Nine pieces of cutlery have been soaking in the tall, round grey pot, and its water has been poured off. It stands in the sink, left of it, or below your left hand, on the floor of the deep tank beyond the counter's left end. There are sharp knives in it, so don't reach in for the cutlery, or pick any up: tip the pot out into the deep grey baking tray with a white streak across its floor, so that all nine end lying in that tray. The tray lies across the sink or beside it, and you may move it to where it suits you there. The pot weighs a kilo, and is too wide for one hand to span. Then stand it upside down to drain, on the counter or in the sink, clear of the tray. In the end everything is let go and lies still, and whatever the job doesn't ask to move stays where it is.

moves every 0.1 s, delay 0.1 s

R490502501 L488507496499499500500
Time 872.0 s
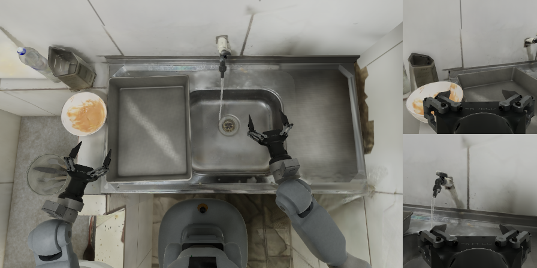C580 R551710305483528594598500518102e619717169 L414708274522527594597499477102e405714118

R481505502499499501500 L476514491498498500500
R475507502498498502500e501499520 L467520489497496500500e493477482
R477506503e504495523 L466520490497496500500e489474482
R476505502498499500500 L467521489496497500500
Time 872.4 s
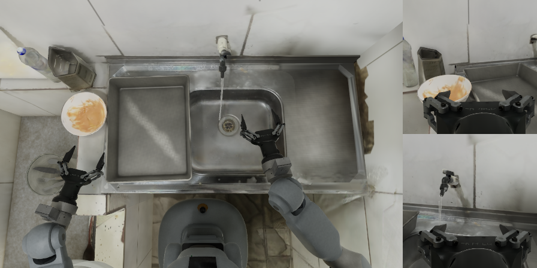C580 R544711305481529594598501519102e618718173 L405713270520529594598498480102e404709114

R481504501 L477514492498498500500
R481503502498499502500e502495518 L476513493498497500500
R479506503498499502500e504492523 L472516490497496499500e493483491
R477505503498498501500 L467519489496495500500e492480490
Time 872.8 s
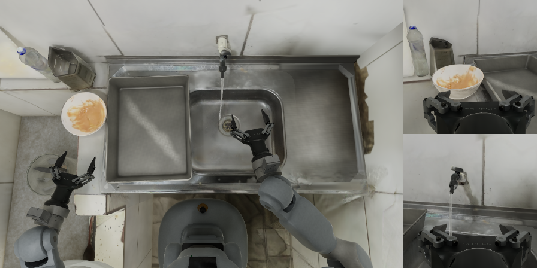C580 R535713306480532593598504520102e616718182 L393720266516533593599497485102e403704110

R483504501 L477515492497497501500
R483504502498499501487e499496519 L477514493497496500500
R479506502496498501487e499494525 L472517490496495499500
R476505503497498500490 L467520488495494499500e494486495
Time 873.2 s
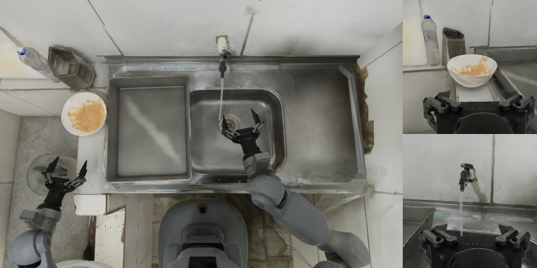C580 R528715306477535591597506522096e615718188 L385725263511537592599496489102e401700108

R483502503 L477514492497496500500e492485496
R482504502497499501475e498494521 L477514492497497501493
R480505502496499501475e499490527 L473517490496495500493
R477503503497498500482 L468520489495494500495
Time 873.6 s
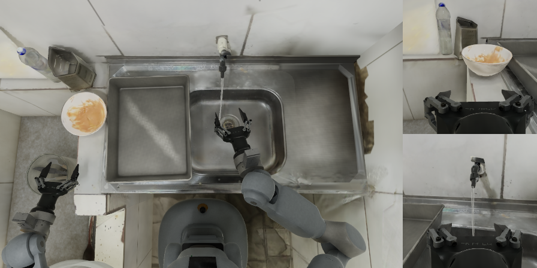C580 R520717307475539589597508523076e612718196 L375731259506541591600496496098e400696106

R482503502498498500495 L478514492497496500500
R482503502498499500480e496493520 L477514492497496500482e493490499
R479505502497499500480e495491526 L473518490496495500482e491488500
R475504503497498500486 L469522488495495500488
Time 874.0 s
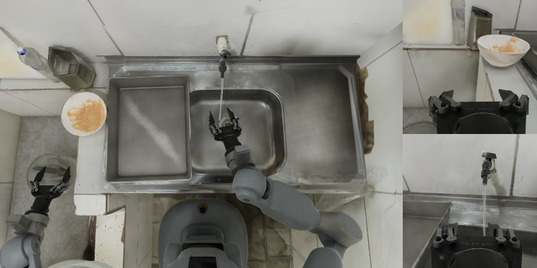C580 R510719307473543586596509525049e609716205 L363739255499547588600496503081e398694106

R483503502 L478515492496496499500
R483503501497500501500e494492520 L478515492496496499482
R479505501496500501500e492489526 L474518491496495500482
R475503503497499500500 L469522488496494500487
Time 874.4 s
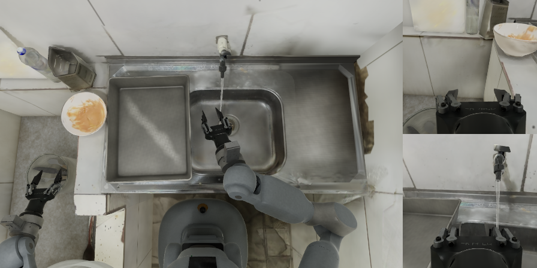C580 R504721308472546584596511525047e605715212 L355744252495551586599495509068e396692107

R483503502 L479516492497496500500e492492502
R483503501498500499500e490493518 L478515493497496500484e490490503
R479505500497500499500e487491523 L475519491495496500484
R474503501 L470523487495495500489
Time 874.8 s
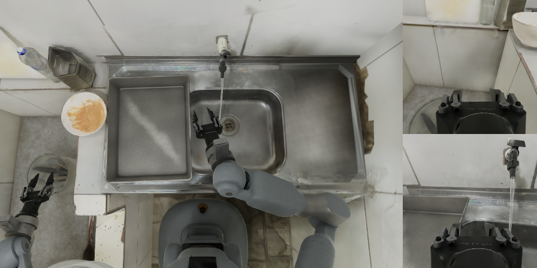C580 R496722308472549583596512525047e600713220 L346751249490555583599495515052e393690108

R483502501498500500500 L479516491497496500500
R487502501 L479516492497496500500
R487501502499501499500e491490516 L475519491496495500500
R485503501e491488518 L470523488495494500500e489495508
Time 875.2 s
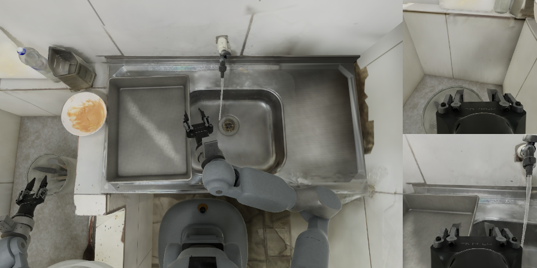C580 R488723308472551581596513525047e594713225 L337758245485560579598496521045e391690110

R490501501 L479517492496496500500e490493506
R496502500 L479516491497497500500
L475520489497496500500
Re503491506 L470523488496495500500
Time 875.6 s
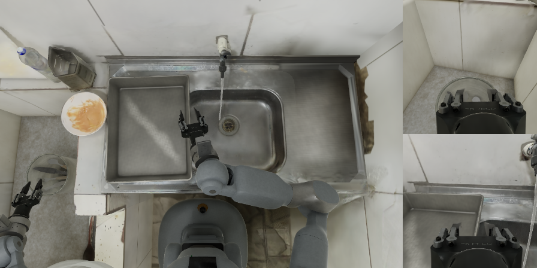C580 R485724308473552581596512525047e591710229 L328766241481564575596497527045e387689113

Re504489507 L479516493497497500500
L478515492498497500500
L476518491498497500500
L476519490498497500500
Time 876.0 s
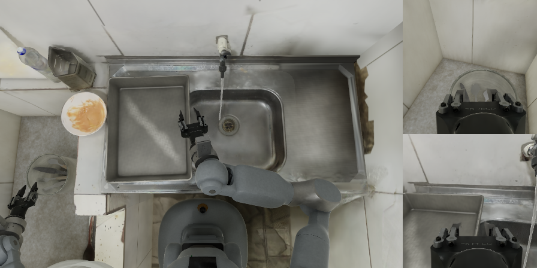C580 R485723308473552581596512525047e592708230 L318773237477566571595498532045e385690116

L480515492498498500500
Re503491505 L487510494
Re503491505 L489507496
L490508496499499500500
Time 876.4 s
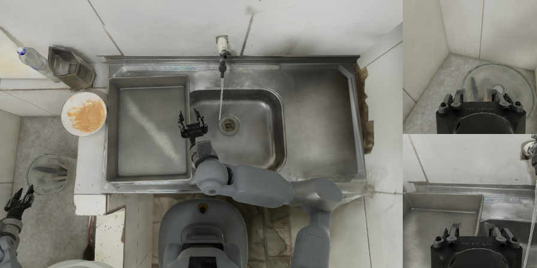C580 R485723308473552581596512524047e593707231 L311779234476568569594499534045e383691120

L490507496
L492505498
L493505498499499500500
L493505498
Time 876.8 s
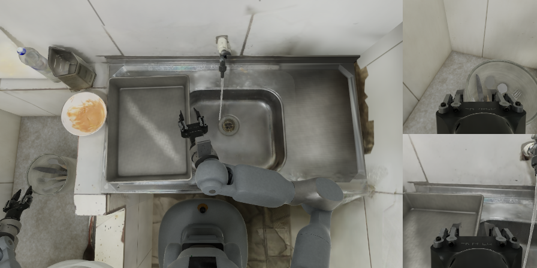C580 R485724308473552581596512525047e593706231 L309781233475569568594499535045e382691121

L494504498
L494504497
Re502494503 L496503499
Re502494503 L498501500
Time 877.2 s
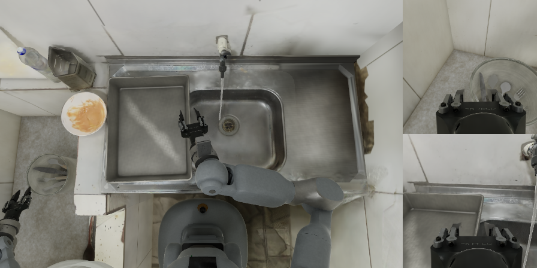C580 R485724308473552581596512524047e593705232 L306783232475569568593499536045e381691122

hold
hold
hold
R500509503499506500500 L496513507
R501518507499512500500 L493526514
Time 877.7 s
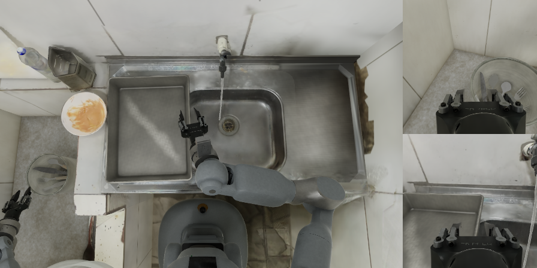C580 R486724309477552582597512520047e592705233 L306784234475569568594499535045e380693125

R497515503499507500500 L494519508
R497515505499503500500 L493519508
R500515511500504500500 L491525516
R498519511500504500500 L491527519
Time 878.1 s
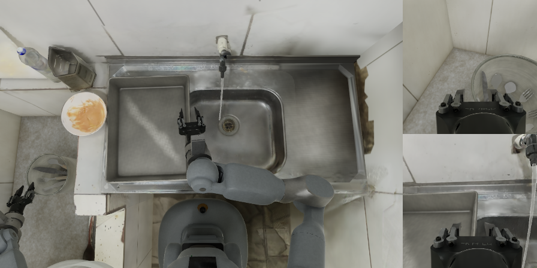C580 R486731312484552584599512512047e586708233 L304794240475569568594499535045e378698133

R497516510 L490523515
R498514509 L491521513
R499508507 L494514509
R499504503 L496507503
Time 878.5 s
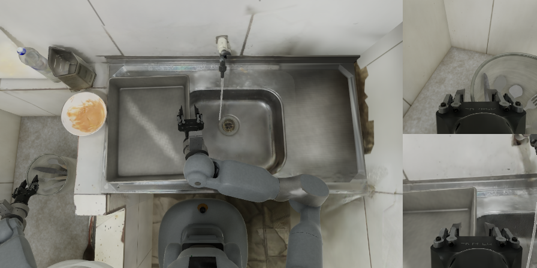C580 R485736316485552584599512510047e584710233 L301801246475569568594499535045e377702143

R498501501500499500460 L498503500499499500460
R499500500500499500460 L499501500500499500460
R500500500500500500466 L500500501500500500467
R499500500500500500485 L501500501500500500486
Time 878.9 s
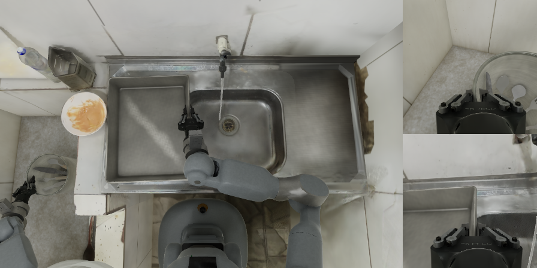C580 R485736316485552584599512510011e584710233 L300802246475569567593499536011e377703145

R499500500500500500494 L499500500500500501492
R500500500500500500494 L499500500500500501492
R500500500500500500494 L499500500500500500492
L506493502
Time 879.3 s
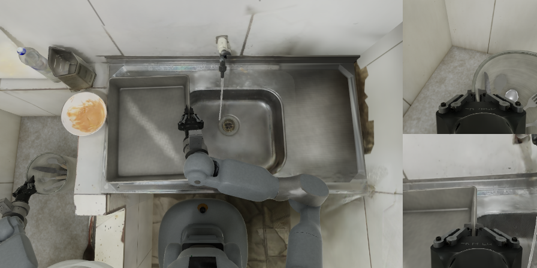C580 R485736316485552584599512510007e584710233 L300802246475569568593499536008e377703143

L512486504
L517476507501502501492
L518470513502503501492
L515470515503503501492
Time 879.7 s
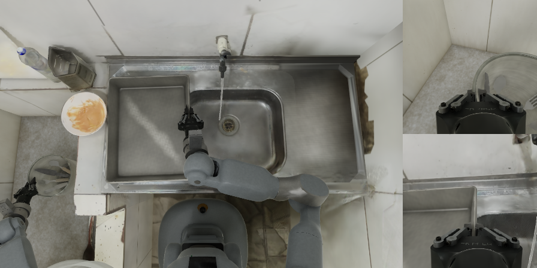C580 R485736316485552584599512510007e584709233 L304799245474571566593501536008e378701139

L512473514503503500492
L508480511503502500491
L505482510503502500491
L505481511503502500491
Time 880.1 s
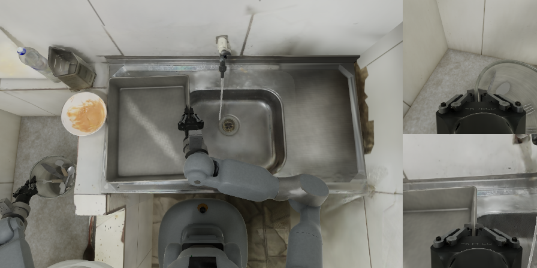C580 R485736316485552584599512510007e584709233 L308792246475570567594502533010e378698134

L504482510503502500490
L504483511503502501490
L503483510
L503483510
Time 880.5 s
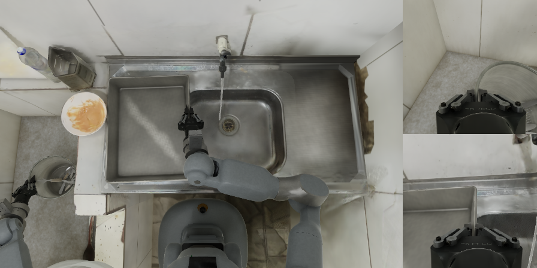C580 R485736316485552584599512510007e584709233 L309789246476570567595502532010e378696133

L504483510
L503486509
L502489509
L501491508
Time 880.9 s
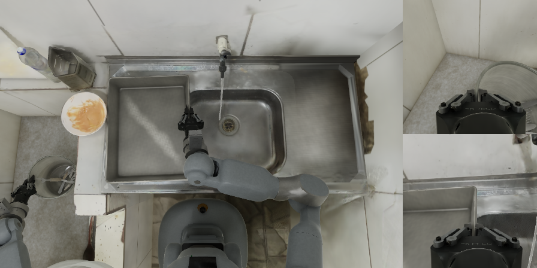C580 R485736316485552584599512510007e584709233 L310787247476570567595503532010e378695132

L500491508
L500491508
L500491508
L501493507
L501495506
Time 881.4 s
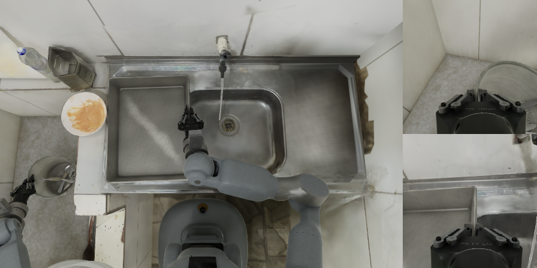C580 R485736316485552584599512510007e584709233 L310786248476569568595502532010e378695132

L500496504
L500498502
hold
hold
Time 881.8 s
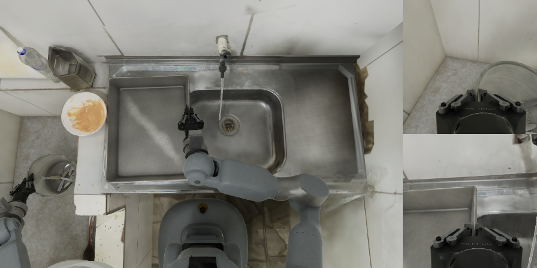C580 R485736316485552584599512510007e585709233 L310785249476568569595502531010e378695131

hold
R510499499 L504486500500503501490
R519499498500501500494 L507472499501506502490
R528499499 L509464500501506502490
R531499500500502500494 L509463500501506503490
R533498500 L510464499501506503490
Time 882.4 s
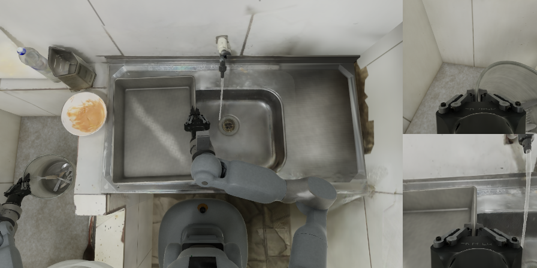C580 R494736316486553584599512509007e592708230 L314772249480567572597504524010e377689127

R523499500 L507477498500504502490
R523499500501501500494e515502487 L507477497500504501490
R526498499e519502484 L508472495500505502490
R532498500500502500494 L508465497501505503490
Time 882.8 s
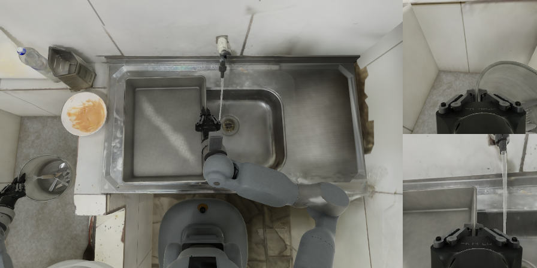C580 R503736315486552584599512508007e600707225 L317760248483566574598506517010e378684122

R524498501 L506475498501504502490
R523497501 L507477498501504501490
R527498500 L507472495501505502490
R532498501 L507466496501505502490
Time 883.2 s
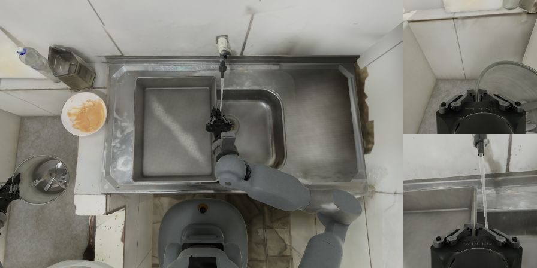C580 R513736315487553584599512507007e608705220 L321748248487564576599508509010e379680119

R523498502 L505476498501503502490
R523498501 L505476497501503502490e500485493
R527498501 L507472495500505502490e500482492
R533498501 L507465497501506502490
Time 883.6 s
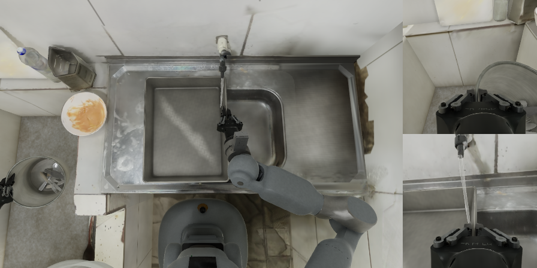C580 R523736315487553584599513508007e615702215 L324737247491562578599511503010e379675116

R524498501e514496484 L504475498501503502490
R524498501e513496483 L504478496501503502490
R527498501 L506473494501504501490
R534498502 L507465496502505501490
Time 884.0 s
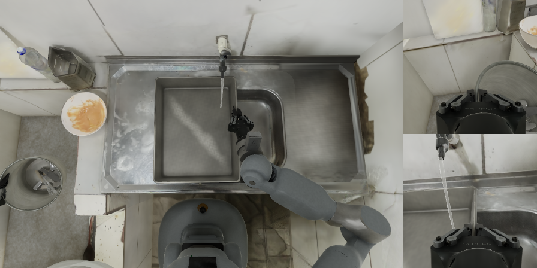C580 R531736315487553584599513508007e621699209 L327727247495561579599512496010e380672114

R525498501 L504475498501503502490e501486495
R524498501 L505478497500503502490e501485495
R527498501 L508473496501504502490
R534498501 L509465497502505502490
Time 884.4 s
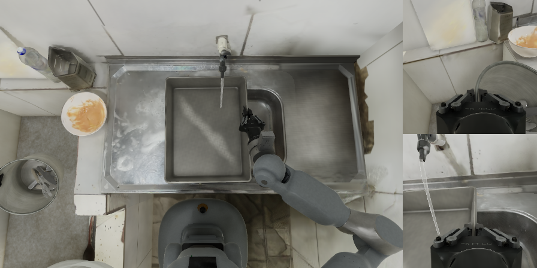C580 R541736316487553584599513508007e627694203 L331715247500559581598515490010e380667112

R525498501 L504477497501503501490
R524498502 L505478496501503501490
R527498502 L509474496501504501490
R535498502 L511467497502505501490
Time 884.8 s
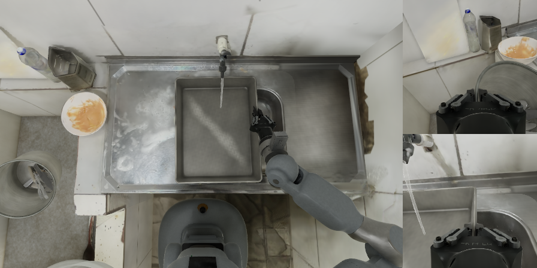C580 R550736316486553584599513508007e633689197 L336704247505557582597517482010e380665111

R526498502 L506477497501503501490
R526498502 L507478498501503501490
R529498502 L511474497501505501490
R536498502 L514468498502506501490
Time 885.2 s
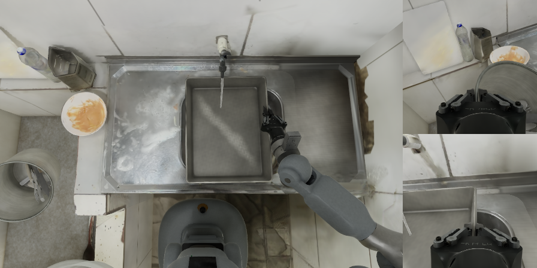C580 R562736316487553584599513508007e637683191 L342691247512555582595519474010e380663111

R525499502 L507478499501504500490
R520499502 L510480499501504500490
R518499501 L514476499501505500490
R523499501 L518471499502506500490
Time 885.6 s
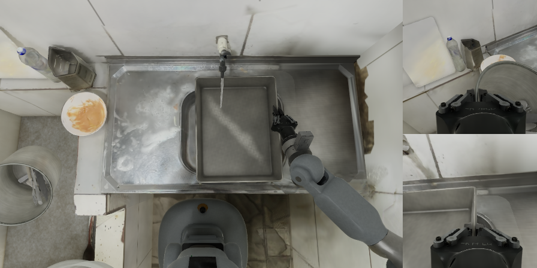C580 R570736316487553584599513508007e639678187 L349681247519554582592520465010e379662112

R518499501 L512480500501504500490
R512499501 L514484500501504500490
R509499501 L520483500501505500490
R510499501 L526479501501507499490
